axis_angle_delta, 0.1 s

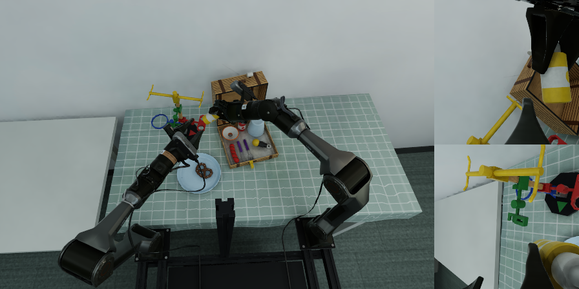R 353 34 304, 46 68 -57, 1 -65 -76, 33. L 297 106 309, 79 -61 -4, -45 -54 -72, 44. Camera -155 49 981, 50 -1 -87, -7 -100 -2

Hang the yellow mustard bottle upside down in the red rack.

right position: -0.4 0.6 2.2; rotation: 0.86 -0.50 0.11 4.1; gripper: 0.0
left position: 0.0 0.0 0.0; rotation: -0.19 -0.24 0.95 0.1; gripper: 4.5
